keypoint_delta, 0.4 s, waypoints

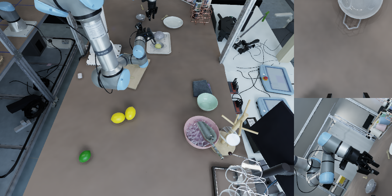R -27 767 1214, 8 0 100, 51 86 -4, 52. L 51 899 1545, 0 100 0, 71 0 70, 48. Camera 1003, 1 82 57, 100 -1 0

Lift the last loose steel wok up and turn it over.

R500500500498496500502504500 L424499599517499482482499517
